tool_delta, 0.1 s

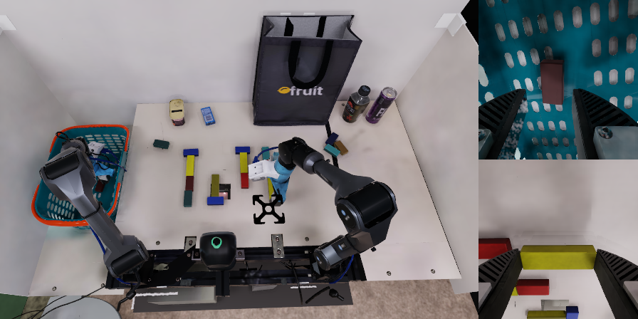R 127 891 395, -12 99 -1, 3 -1 -100, 84. L -537 1018 481, -13 99 2, 98 13 -14, 43. Camera 931, 1 87 49, 100 -2 0

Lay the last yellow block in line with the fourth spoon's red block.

R500502505500500500490 L499499505500500501501
